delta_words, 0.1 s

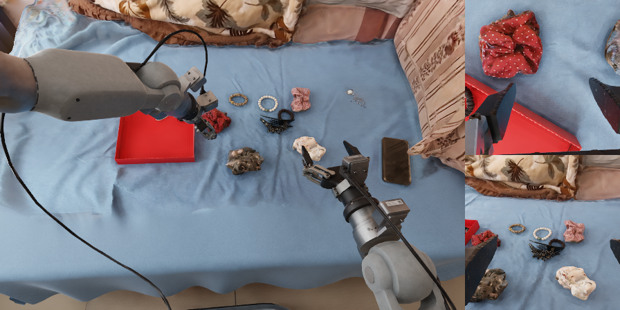R 234 566 326, -17 29 94, 98 0 18, 100. L -42 740 469, 30 93 23, 60 0 -80, 68. Camera 820, 4 89 46, 100 -4 0

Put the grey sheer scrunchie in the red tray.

L right 28 up 5 near 26 cw 4 open 18
